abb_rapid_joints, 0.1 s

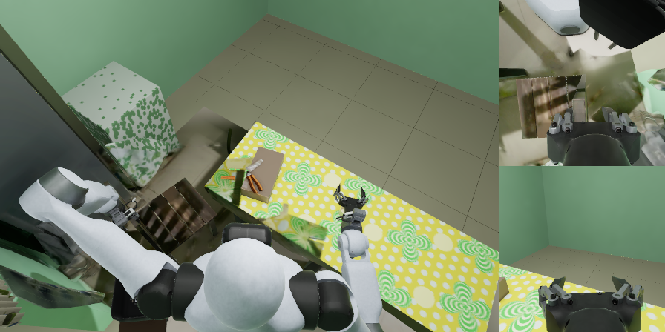R joints -88 58 44 121 40 -22 14, 493 -418 876, 94 -20 -28, -20 -98 3, 90. L joints 104 42 -6 -97 10 -24 6, 312 527 736, 1 -1 -100, -67 74 -2, 53. Camera -102 -11 1965, 52 3 -85, 5 -100 0
T_ROB_R: MoveAbsJ [-87.8,57.5,44.3,121.3,39.7,-22.4,14.3], vmax, fine, tool0;
T_ROB_R: g_MoveTo 89.8;
T_ROB_L: MoveAbsJ [103.6,41.5,-5.6,-96.6,9.9,-23.9,5.6], vmax, fine, tool0;
T_ROB_L: g_MoveTo 52.7;

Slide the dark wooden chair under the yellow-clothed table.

T_ROB_L: MoveAbsJ [101.9,39.6,-0.2,-94.5,21.1,-25.8,-0.8], vmax, fine, tool0;
T_ROB_L: g_MoveTo 51.5;
